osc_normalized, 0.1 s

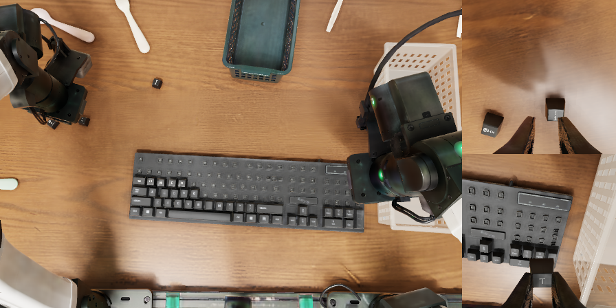R 217 -196 143, 8 1 -100, 12 -99 0, 14. L 356 320 42, 4 1 -100, -25 -97 -2, 19. Camera 133 3 719, 21 2 -98, 1 -100 -2

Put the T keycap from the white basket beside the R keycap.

[0.021, 0.167, -0.038, 0.007, 0.007, -0.015, 0.83, 0.000, 0.000, 0.000, 0.000, 0.000, 0.000, 0.62]
